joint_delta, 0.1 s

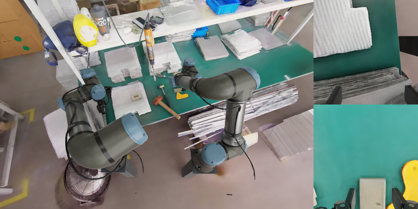R joints -69 -119 -102 -48 91 104, 613 -203 32, 0 0 -100, -99 -13 0, 54. L joints -55 -72 -127 -78 95 113, 309 389 175, -18 -3 -98, -96 -20 18, 87. Camera -192 -1 1055, 52 2 -85, 1 -100 -1

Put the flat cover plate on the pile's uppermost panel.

R500496499504500500501 L500500500500500500501
